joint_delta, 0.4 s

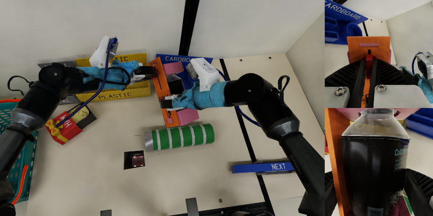R joints 6 88 -71 39 54 -25, 368 -118 190, 36 56 -75, 34 -83 -45, 75. L joints -22 109 -95 -63 51 15, 427 -55 252, 29 -85 -44, -27 -52 81, 7. Camera 114 -36 706, 41 -7 -91, -13 -99 2

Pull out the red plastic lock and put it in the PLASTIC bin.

R489505503491490519460 L512491501502510501493
